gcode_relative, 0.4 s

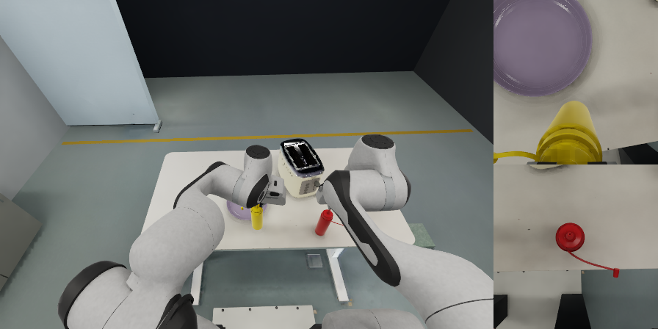R 328 -246 313, 1 -3 -100, 0 -100 3, 78. L 398 35 219, 3 -1 -100, -16 -99 1, 16. Camera -83 61 961, 68 2 -74, 0 -100 -2

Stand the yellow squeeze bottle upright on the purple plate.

T2 G91 G1 X-0.2 Y0.1 Z0.7 A0.1 B0.1 C0.0 S0.0
